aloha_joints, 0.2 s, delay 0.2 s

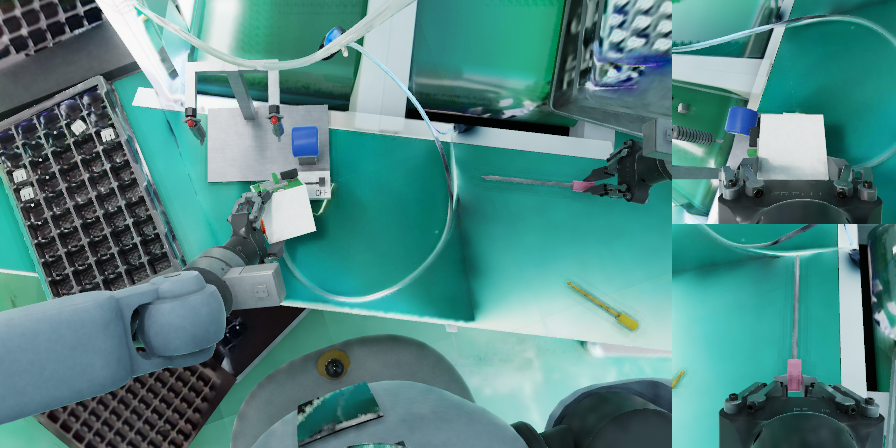R joints -137 13 77 97 22 -6 -53, 270 -474 51, 13 32 -94, 91 -42 -2, 15. L joints 150 47 -85 -129 -45 41 -13, 371 0 123, 42 -43 -80, -86 9 -51, 72. Camera 154 -17 1129, 17 -6 -98, -33 -94 0
[2.610, 0.813, -1.481, -2.243, -0.786, 0.714, -0.227, 0.70, -2.399, 0.218, 1.343, 1.684, 0.386, -0.106, -0.927, 0.14]

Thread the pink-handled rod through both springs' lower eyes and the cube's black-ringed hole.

[2.583, 0.831, -1.456, -2.241, -0.903, 0.694, -0.309, 0.58, -2.396, 0.228, 1.360, 1.692, 0.378, -0.111, -0.942, 0.02]
